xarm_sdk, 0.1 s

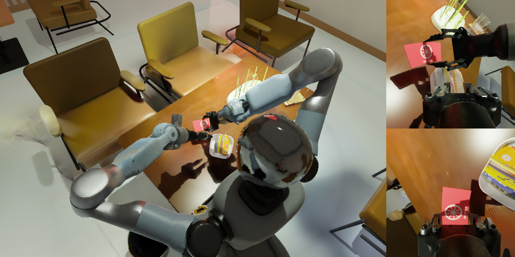R 482 -186 118, 57 12 -81, -78 38 -50, 58. L 382 -134 161, -4 -77 -63, -73 -41 55, 29. Camera -105 327 1098, 49 -36 -79, -59 -81 1
right.set_servo_cartesian([482.2, -185.6, 118.1, -148.6, 18.0, -105.1])
right.set_gripper_position(474)
left.set_servo_cartesian([382.1, -134.5, 161.0, 138.9, -33.1, -35.4])
left.set_gripper_position(241)

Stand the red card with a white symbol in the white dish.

right.set_servo_cartesian([463.8, -188.2, 125.3, -145.7, 15.6, -96.3])
right.set_gripper_position(428)
left.set_servo_cartesian([399.1, -127.3, 168.5, 138.7, -33.1, -36.8])
left.set_gripper_position(249)
